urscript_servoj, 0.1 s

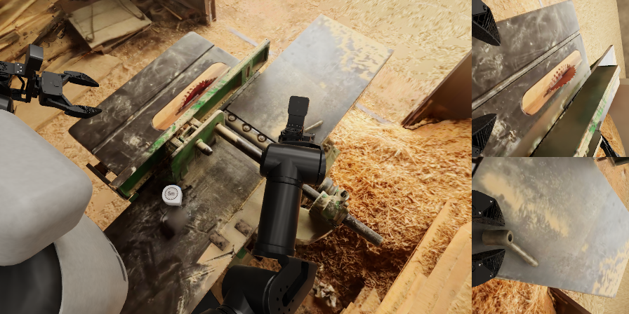R joints -60 -9 53 -64 -42 55 -7, 687 1 27, 64 28 -72, 55 -82 17, 33. L joints 34 8 61 -141 0 44 -77, 262 448 102, 74 -29 -60, -38 -92 -2, 92. Camera 223 -247 844, 28 35 -90, 78 -63 0
servoj([-1.0499, -0.1637, 0.9174, -1.1234, -0.7277, 0.9531, -0.1187]) # right
rq_move(164) # right
servoj([0.5877, 0.1353, 1.0561, -2.4530, -0.0027, 0.7762, -1.3423]) # left
rq_move(0) # left

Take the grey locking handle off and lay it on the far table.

servoj([-1.0515, -0.1650, 0.9178, -1.1254, -0.7284, 0.9553, -0.1175]) # right
rq_move(102) # right
